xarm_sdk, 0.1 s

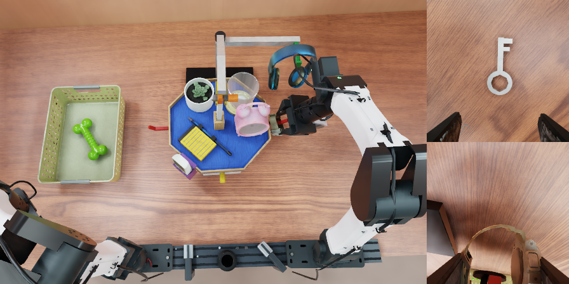R 346 -157 95, 4 48 -88, -99 -12 -11, 52. L 101 515 89, -17 18 -97, 77 64 -1, 58. Camera 33 31 895, 32 0 -95, -2 -100 -1
right.set_servo_cartesian([346.3, -157.1, 94.9, -173.0, 28.0, -79.9])
right.set_gripper_position(473)
left.set_servo_cartesian([101.4, 515.2, 88.8, -179.3, -14.4, 129.9])
left.set_gripper_position(523)

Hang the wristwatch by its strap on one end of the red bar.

right.set_servo_cartesian([348.3, -157.2, 96.4, -172.7, 28.3, -79.7])
right.set_gripper_position(160)
left.set_servo_cartesian([101.0, 514.7, 86.6, -179.3, -14.3, 129.9])
left.set_gripper_position(530)
